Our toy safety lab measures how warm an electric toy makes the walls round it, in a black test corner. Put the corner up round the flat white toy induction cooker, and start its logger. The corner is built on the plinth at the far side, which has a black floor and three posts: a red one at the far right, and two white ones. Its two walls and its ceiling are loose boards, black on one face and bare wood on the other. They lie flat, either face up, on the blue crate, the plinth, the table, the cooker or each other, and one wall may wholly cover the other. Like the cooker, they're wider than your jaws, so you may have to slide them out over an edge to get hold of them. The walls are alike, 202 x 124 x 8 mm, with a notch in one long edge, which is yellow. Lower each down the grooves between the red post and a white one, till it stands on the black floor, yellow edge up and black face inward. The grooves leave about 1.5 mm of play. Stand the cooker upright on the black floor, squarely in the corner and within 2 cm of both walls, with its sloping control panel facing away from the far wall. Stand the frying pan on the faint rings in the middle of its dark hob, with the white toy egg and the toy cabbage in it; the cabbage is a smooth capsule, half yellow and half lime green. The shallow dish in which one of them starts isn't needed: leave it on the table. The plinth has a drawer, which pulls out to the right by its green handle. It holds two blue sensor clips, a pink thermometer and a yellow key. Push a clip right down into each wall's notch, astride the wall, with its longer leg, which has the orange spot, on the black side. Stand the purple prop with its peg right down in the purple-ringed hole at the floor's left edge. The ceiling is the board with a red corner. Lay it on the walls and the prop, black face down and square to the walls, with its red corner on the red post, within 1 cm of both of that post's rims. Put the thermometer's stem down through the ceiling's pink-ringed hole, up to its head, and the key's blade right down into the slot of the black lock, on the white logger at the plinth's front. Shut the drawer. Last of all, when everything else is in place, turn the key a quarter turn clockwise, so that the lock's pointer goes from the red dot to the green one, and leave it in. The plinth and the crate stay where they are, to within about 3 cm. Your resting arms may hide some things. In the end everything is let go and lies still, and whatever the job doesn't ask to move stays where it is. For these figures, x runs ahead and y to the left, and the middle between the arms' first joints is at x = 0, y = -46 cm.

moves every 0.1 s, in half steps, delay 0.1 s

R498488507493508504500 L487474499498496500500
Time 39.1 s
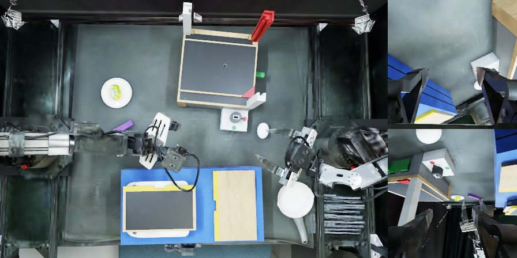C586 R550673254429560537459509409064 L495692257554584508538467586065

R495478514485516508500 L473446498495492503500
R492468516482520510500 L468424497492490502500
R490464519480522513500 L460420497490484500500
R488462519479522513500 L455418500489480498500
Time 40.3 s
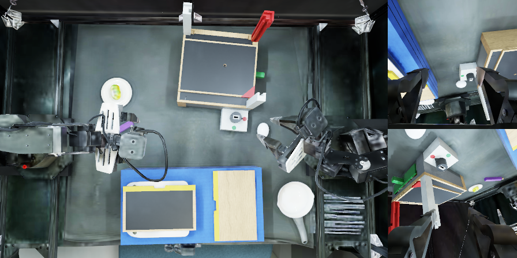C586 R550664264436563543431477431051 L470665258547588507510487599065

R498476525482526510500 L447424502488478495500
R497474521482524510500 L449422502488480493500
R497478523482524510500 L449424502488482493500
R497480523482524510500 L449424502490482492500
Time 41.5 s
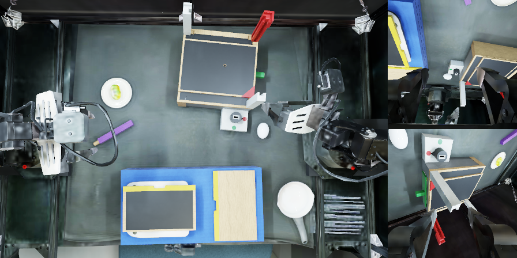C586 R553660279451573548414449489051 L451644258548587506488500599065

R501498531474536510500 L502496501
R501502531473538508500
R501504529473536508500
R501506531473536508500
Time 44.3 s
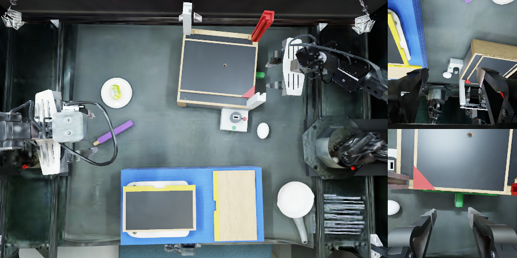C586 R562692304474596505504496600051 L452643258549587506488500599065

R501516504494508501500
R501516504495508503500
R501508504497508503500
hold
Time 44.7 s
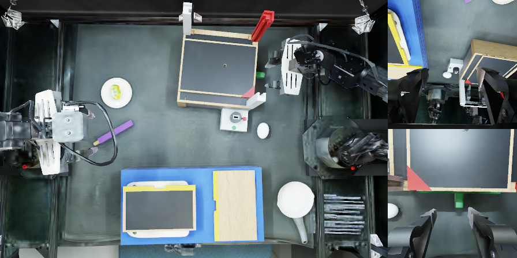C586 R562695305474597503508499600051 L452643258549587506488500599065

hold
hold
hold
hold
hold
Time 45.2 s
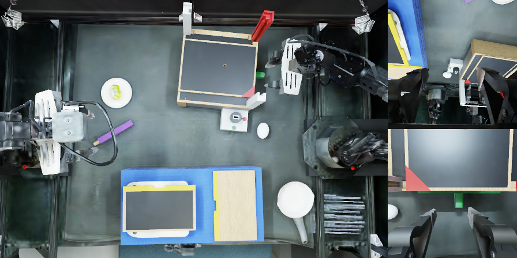C586 R562695305474596503509499600051 L452643258549587506488500599065

R494514501
R488528501
R484540502
R484544500500496500500
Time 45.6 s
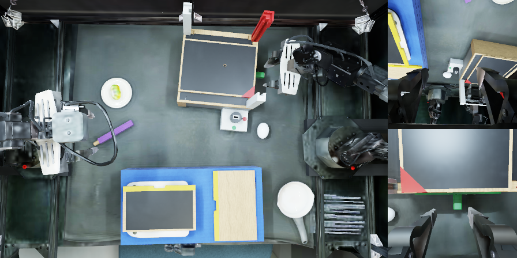C586 R561698306473596504511499599051 L452643258549587506488500599065

R485536497
R487528497
R490516494
R492510494
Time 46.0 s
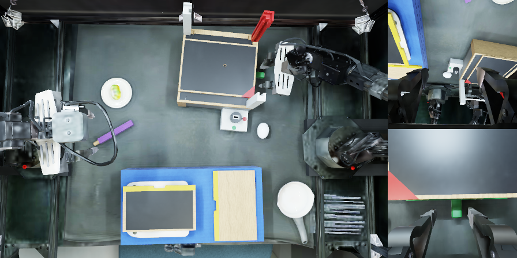C586 R560703306473596504512499599051 L452643258549587506488500599065

R495506495
R494504493
R494502493
R494502493
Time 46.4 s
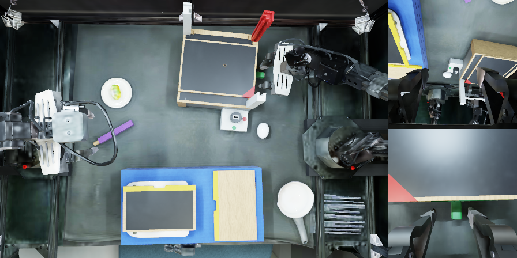C586 R559704306473596504511499599051 L452643258549587506488500599065

R497500495500498500460
R499502496500498500460
R500500498500500500463
R492500485496496499480
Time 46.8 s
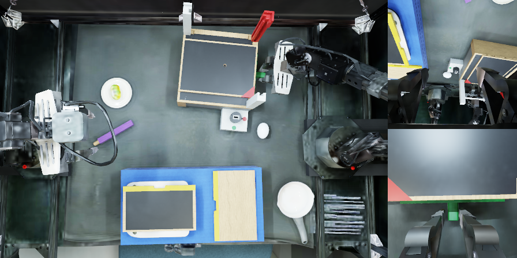C586 R560704308473596506511497599020 L452643258549587506488500599065

R492500483496496499483
R491500481496496499483
R491500481496496499483
R507500480
R522500480
R549500480
R571500477
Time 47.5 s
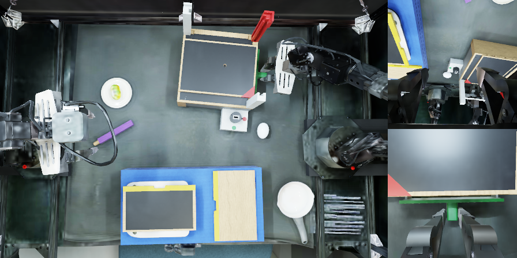C586 R562704308473596506511497599018 L452643258549587506488500599065

R581498477
R583500476
R583500476
R583500476
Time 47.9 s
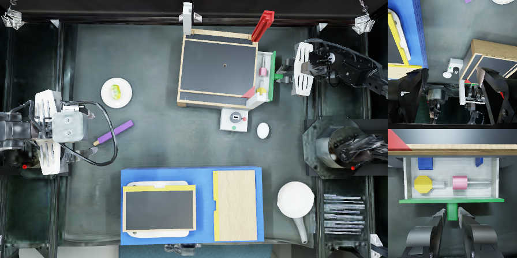C586 R576704307473596506510496599018 L452643258549587506488500599065

R577500478
R565500478
R553500479
R532500480
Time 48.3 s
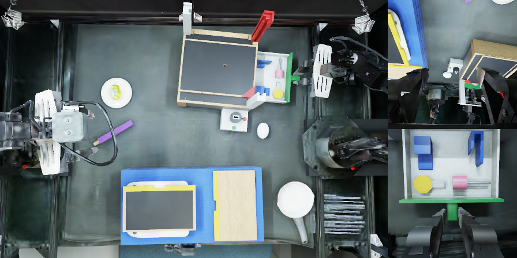C586 R589704306474596506510496599018 L452643258549587506488500599065

R524500482
R523500484
R525500484
R521500485
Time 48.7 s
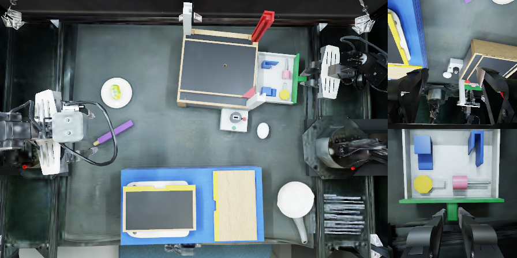C586 R594704305474596506510496599018 L452643258549587506488500599065

R519500483
R517500486
R517500486
R515500486
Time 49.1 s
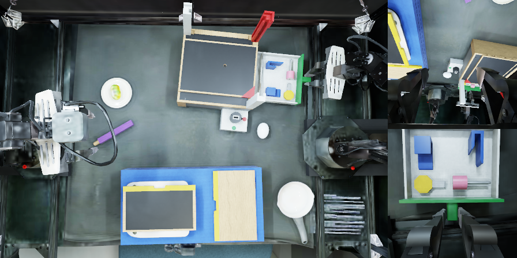C586 R598704304474596506510496599018 L452643258549587506488500599065

R511500485
R505500486
R501500487
R501500487
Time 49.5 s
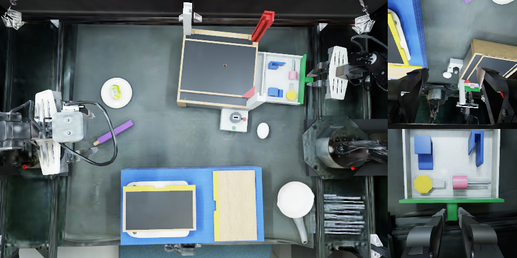C586 R599704304474596506510496599018 L452643258549587506488500599065

R501500487
R501500487
R501500487
R501500487
R499500488
R501500487
R499500488
R499500488
R501500487
R501500487
R499500488496498501521
R501500487496500501521
R501500487496500501517
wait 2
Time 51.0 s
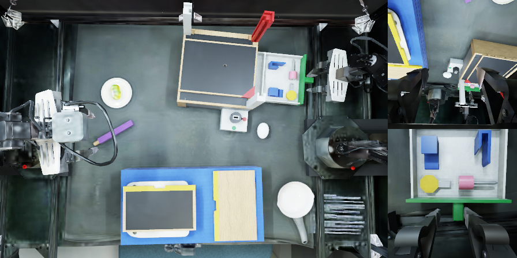C586 R599704302473596504509499600037 L452643258549587506488500599065

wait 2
R500464502
R500430502
R496422501503486497500
R493432504509470494500
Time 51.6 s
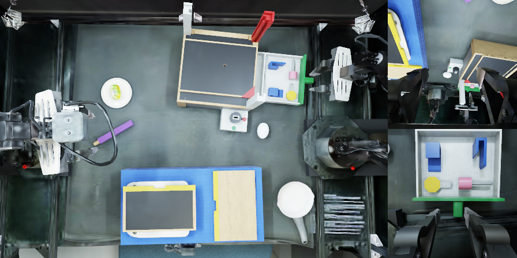C586 R599700301473596503509499600038 L452643258549587506488500599065

R489462505510460491500
R483482506512454491500
R483496506512454491492
R483500506512454489492
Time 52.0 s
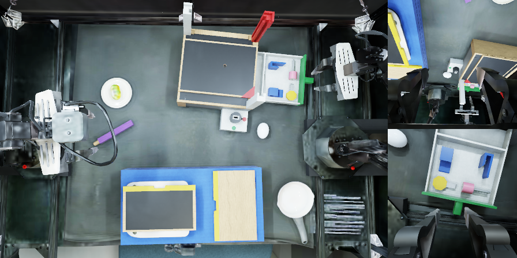C586 R598692300476597502489495599038 L452643258549587506488500599065

R483504508512454489495
R481506509512454489500
R482506510512454491500
R481506509512454489500
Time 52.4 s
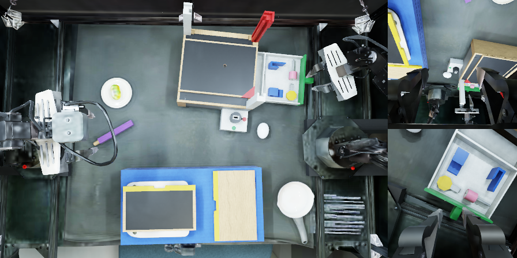C586 R596694300482598502459491591031 L452643258549587506488500599065

R483506508512454489500
R481504509512454489500
R481504509510452489500
R481504509510452491500
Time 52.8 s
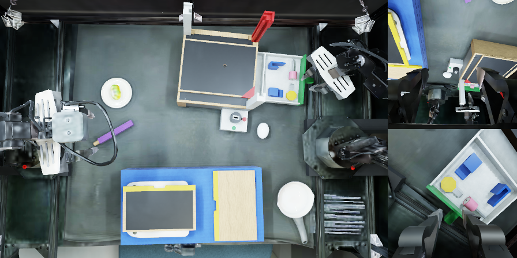C586 R594696299488599503435490575031 L452643258549587506488500599065

R481502507510454491500
R480500509510454489500
R477500508510454489500
R477500508510452489500
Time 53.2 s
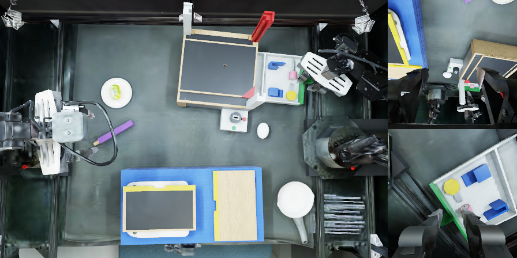C586 R592697299493600504416492554031 L452643258549587506488500599065

R477498508508452492500
R477496508508452492500
R480500509508458492500
R480504509507464494500
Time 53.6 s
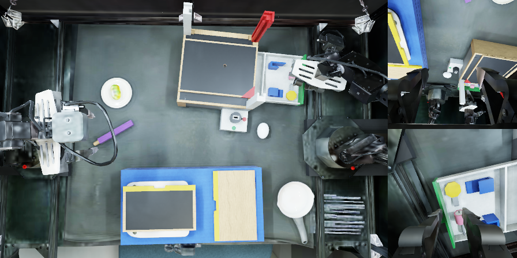C586 R590698299497600506405495531031 L452643258549587506488500599065

R481506509505468495500
R484502510505480497500
R488498509504490499500
R490496509504496501500
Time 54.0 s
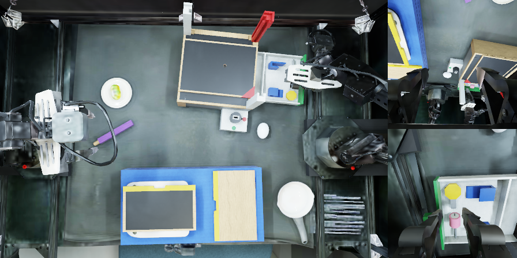C586 R588699299500600507401499513031 L452643258549587506488500599065

R490496509
R490496509
R490494509
R491496506
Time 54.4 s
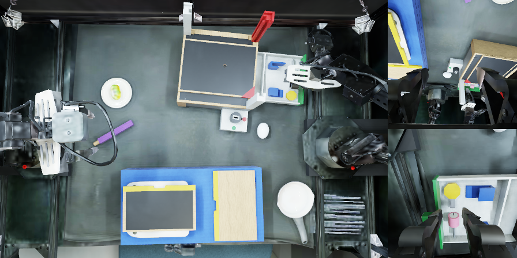C586 R588699299499600508401499512031 L452643258549587506488500599065

R495496505
R497498503
hold
hold
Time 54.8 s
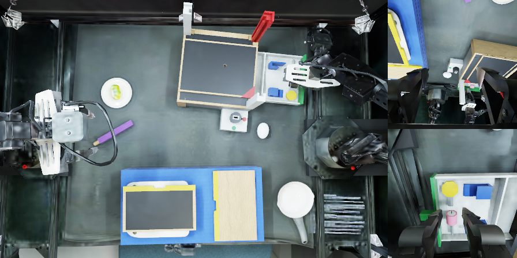C586 R587699300499600509401498511031 L452643258549587506488500599065

hold
R500514500
R500526500
R501536498
R504536493
R506532492
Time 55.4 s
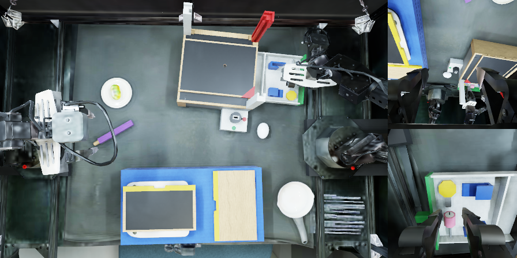C586 R586702301498599510401497511031 L452643258549587506488500599065

R506522490
R506520490
R506520490
R506518492
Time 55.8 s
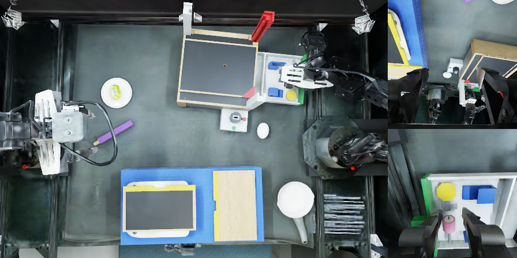C586 R586705301498599510401497511031 L452643258549587506488500599065

R508518490
R508520490
R508518492
R506514492
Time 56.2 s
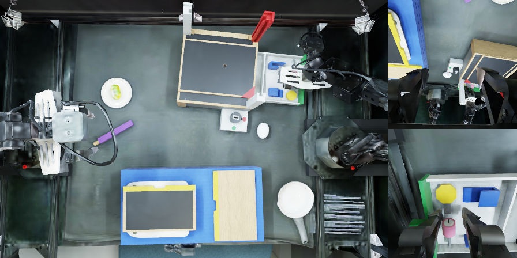C586 R586707301498599510401497511031 L452643258549587506488500599065

R508508492
R508506490
R508506490
R508506490
R508506492
R508506492
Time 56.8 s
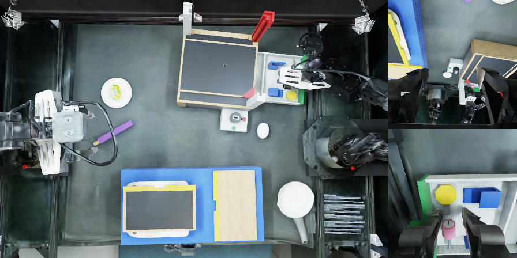C586 R586708301498599511401497511031 L452643258549587506488500599065

R506504492
R504504493
R504506493
R504504493
R504506493
R505504495
R505504495
R505504495
R503504495
R505504495
R505504495
R505504495
R503504495
R505504495
R503504495
R505500495
R507498496
R507498496
R506498499
R504498499498502500470
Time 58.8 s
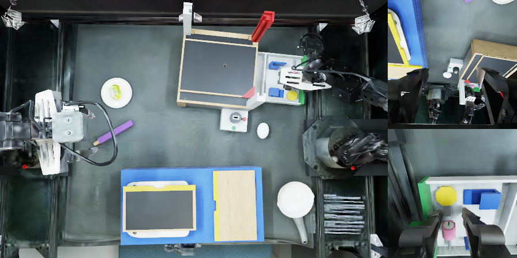C586 R586708301499599510401498511031 L452643258549587506488500599065

R502498500498500500470
R500498502500500500482
R502498500500500500490
R500498502500500500490
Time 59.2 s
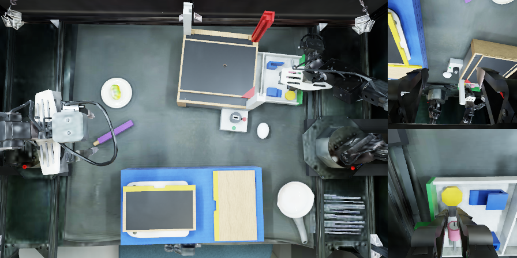C586 R587708300499600509401498511011 L452643258549587506488500599065

R499498502500500500490
R500482500
R499464502
R497448505
R494442510
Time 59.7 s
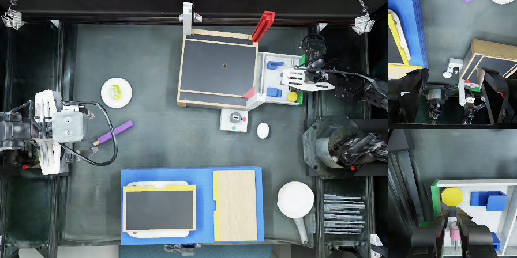C586 R588705299500600507401500511011 L452643258549587506488500599065

R493458512
R493476512
R493486512
R493490512
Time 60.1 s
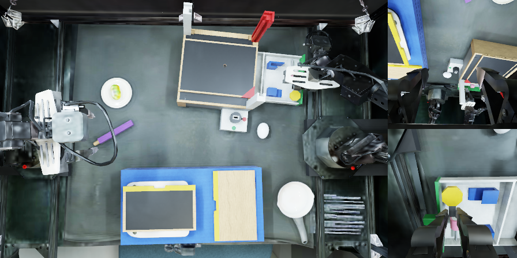C586 R588700298500600507401500511011 L452643258549587506488500599065

R493490512
R493490512
R494492510
R498496507
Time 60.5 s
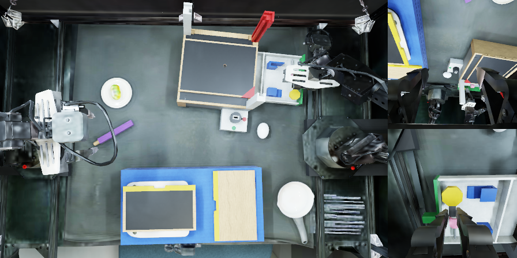C586 R587700299500600508401499511011 L452643258549587506488500599065

R499498504
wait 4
R492472492494500501490
R483444481488498503490
R476426477485496506490
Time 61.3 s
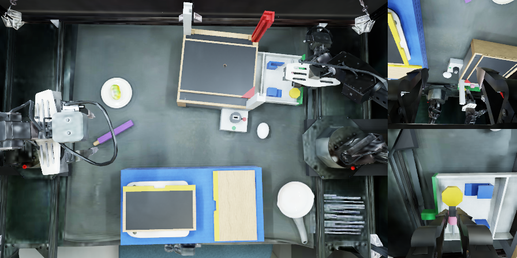C586 R586696300499600507401498511011 L452643258549587506488500599065

R481450482489496505490
R474452475485496506490
R465446467479494505490
R458436461475492508490
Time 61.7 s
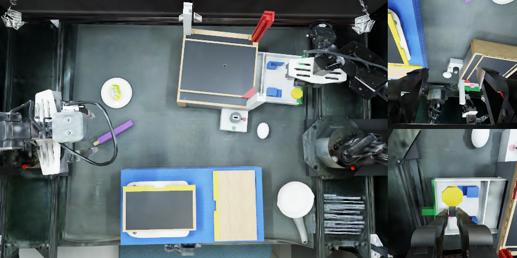C586 R583687297496600499401496510011 L452643258549587506488500599065

R468456471481492507490
R465458467479492507490
R460454462475492506490
R455450457473490507490
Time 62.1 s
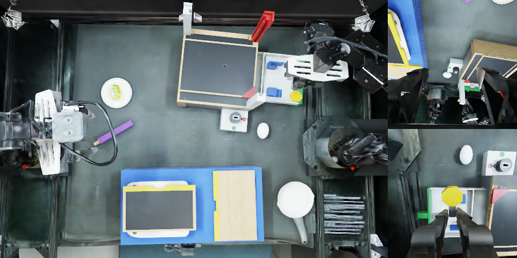C586 R578679292492599489401493507011 L452643258549587506488500599065

R448448455469488509490
R446446453467488510490
R451454458469490509490
R449458457469490509490
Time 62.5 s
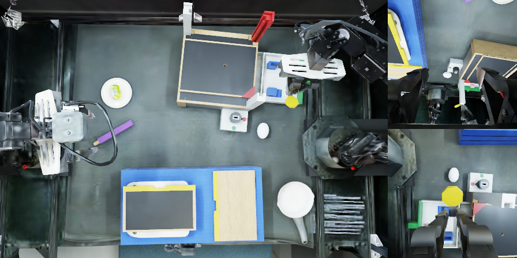C586 R569668285488595470401488504011 L452643258549587506488500599065

R444456454468490512490
R451462458471490509490
R447462457469490509490
R442462454465490510490
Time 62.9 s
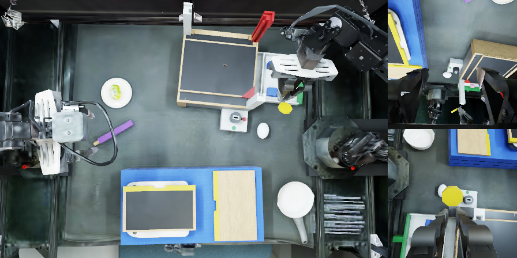C586 R561661279484587454402482501011 L452643258549587506488500599065

R451468460471490509490
R447470457470490511490
R437468453466490512490
R449474461471490509490
